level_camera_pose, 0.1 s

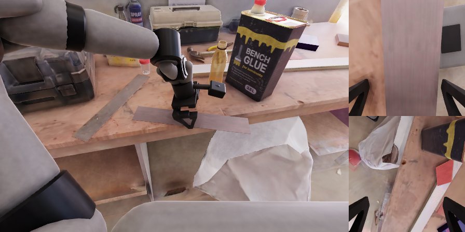R 448 77 408, -20 98 10, -49 -18 85, 89. L 54 387 384, 27 96 -2, -16 2 -99, 89. Base. Camera 399, 0 71 70, 100 0 0
R612519352480598510451482585089 L514597346527596498484502401089 B500500500

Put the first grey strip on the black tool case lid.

L514597346527596498484503401086
